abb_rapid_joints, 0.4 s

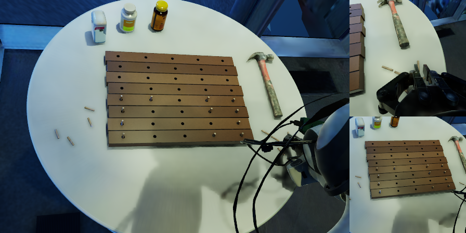R joints -35 37 -6 -118 123 154 37, 512 -397 25, 69 -14 -71, -20 -98 0, 18. Camera 105 192 850, 48 -22 -85, -6 -98 21
MoveAbsJ [-34.5,36.8,-5.8,-117.6,123.3,153.5,36.8], vmax, fine, tool0;
g_MoveTo 17.9;

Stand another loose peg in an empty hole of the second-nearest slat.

MoveAbsJ [-34.6,39.2,-5.5,-115.4,122.2,153.1,37.5], vmax, fine, tool0;
